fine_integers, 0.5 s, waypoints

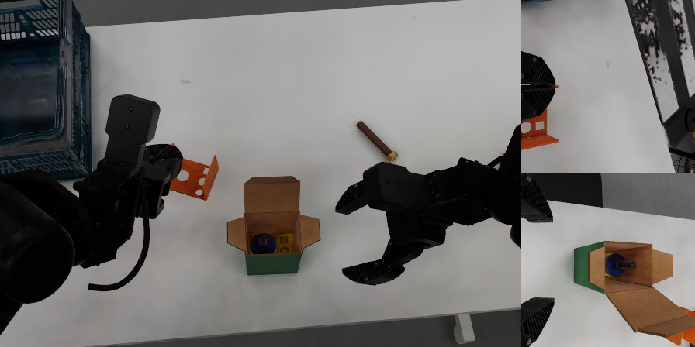R 369 -130 95, 3 58 -81, 100 -6 -1, 84. L 516 116 135, 64 -25 -72, -40 -91 -4, 2. Camera 146 19 905, 39 -4 -92, -11 -99 0
36882,-12965,9460,-19302,-18059,-6111,8423,51559,11640,13525,27508,-6052,11133,201

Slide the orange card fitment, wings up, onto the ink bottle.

36895,-12926,9485,-19321,-18063,-6122,8364,43254,12896,21247,28605,-3198,11620,0
